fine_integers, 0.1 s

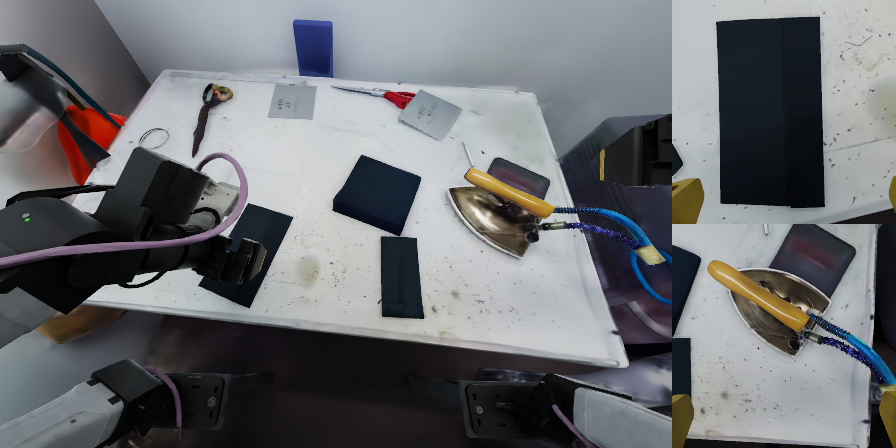R 273 -355 299, 44 -1 -90, -2 -100 1, 94. L 233 202 133, 39 -13 -91, -32 -95 0, 94. Camera 63 12 552, 46 2 -89, 2 -100 -1
27270,-35531,29947,30489,-307,7146,9440,23324,20152,13271,29660,-4862,6419,9440

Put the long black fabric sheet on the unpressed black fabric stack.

27270,-35531,29947,30489,-307,7146,9440,23121,19731,12460,29769,-4890,6262,9440
